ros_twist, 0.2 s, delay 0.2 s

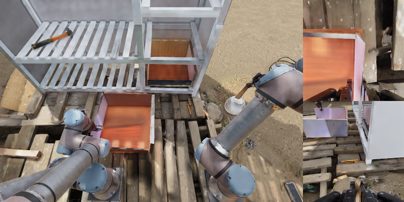R 586 -571 268, 5 77 -63, 100 -8 -1, 10. L 290 426 186, 25 7 -97, 0 100 7, 20. Camera -109 36 1076, 57 4 -82, 3 -100 -3

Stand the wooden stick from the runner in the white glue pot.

right_twist: {linear: {x: 0.007, y: 0.002, z: -0.049}, angular: {x: -0.30, y: 0.09, z: -0.01}}
right_gripper: {position: 0.000}
left_twist: {linear: {x: 0.000, y: 0.000, z: 0.000}, angular: {x: 0.00, y: 0.00, z: 0.00}}
left_gripper: {position: 0.000}
